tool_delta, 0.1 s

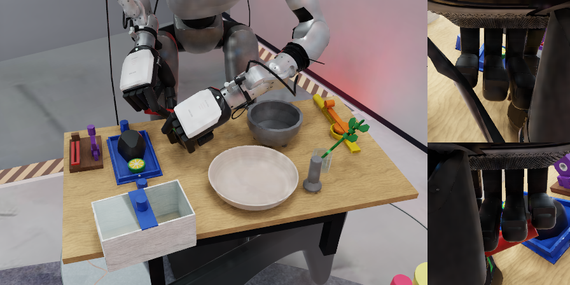R -103 630 918, 57 81 -14, -24 0 -97, 17, tips 5 96 210, -9 159 198, -14 78 131, -32 79 122, -51 87 115. L -62 673 875, -23 73 64, 95 1 32, 44, tips -54 -83 192, -71 -180 185, -50 -79 119, -66 -78 108, -83 -83 96. Camera 874, 0 62 79, 100 0 0

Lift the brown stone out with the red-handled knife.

R500502500502500498483i500500500 L498497498490501509480t500501500i500501500
